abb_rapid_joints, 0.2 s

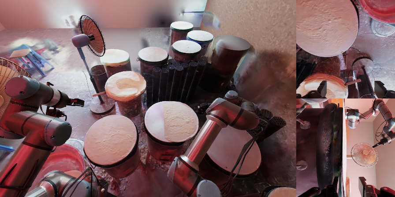R joints 49 -26 54 -28 -51 -90, 590 -419 827, -18 98 0, 0 0 100, 39. L joints 73 -126 113 -104 -81 -15, 374 375 1163, 48 3 -88, -1 100 2, 87. Camera -60 -31 1703, 67 1 -75, 0 -100 -1
T_ROB_R: MoveAbsJ [48.9,-26.4,54.3,-27.9,-51.1,-89.7], vmax, fine, tool0;
T_ROB_R: g_MoveTo 39.5;
T_ROB_L: MoveAbsJ [73.1,-126.1,112.8,-103.7,-80.9,-14.9], vmax, fine, tool0;
T_ROB_L: g_MoveTo 87.3;

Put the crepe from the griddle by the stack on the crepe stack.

T_ROB_R: MoveAbsJ [49.3,-27.6,56.3,-29.1,-50.7,-89.7], vmax, fine, tool0;
T_ROB_R: g_MoveTo 39.3;
